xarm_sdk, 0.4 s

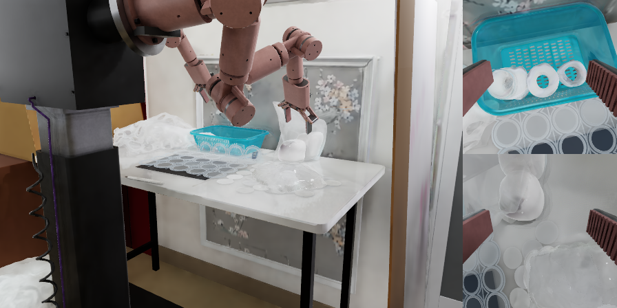R 574 -284 148, 53 16 -83, -22 -92 -31, 81. L 647 108 200, 56 -10 -82, -19 -98 -1, 81. Camera -573 -794 358, 80 55 -24, 56 -83 -1
right.set_servo_cartesian([574.3, -283.7, 148.2, -159.4, -27.3, -23.1])
right.set_gripper_position(849)
left.set_servo_cartesian([646.6, 108.1, 199.5, -179.6, -34.8, -11.1])
left.set_gripper_position(850)

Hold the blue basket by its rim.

right.set_servo_cartesian([615.6, -140.8, 153.4, -148.5, -31.7, -20.4])
left.set_servo_cartesian([646.7, 108.2, 199.6, -179.6, -34.8, -11.1])
